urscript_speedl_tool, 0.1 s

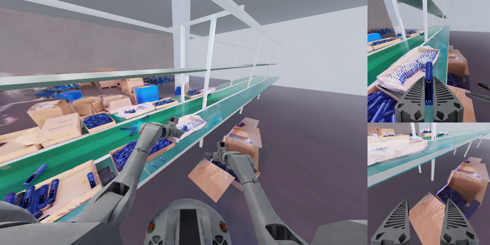R 245 651 623, -3 66 75, 100 2 2, 119. L -16 480 691, 36 54 76, 90 0 -43, 24. Base. Camera 597, 0 50 87, 100 0 0

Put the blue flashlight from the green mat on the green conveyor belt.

speedl(in_tool([0.000, 0.000, 0.000, 0.00, 0.00, 0.00]), a=5) # right
rq_move(2) # right
speedl(in_tool([0.011, -0.077, -0.042, 0.09, 0.02, -0.15]), a=5) # left
rq_move(226) # left
set_base([0.000, 0.000, 0.00])
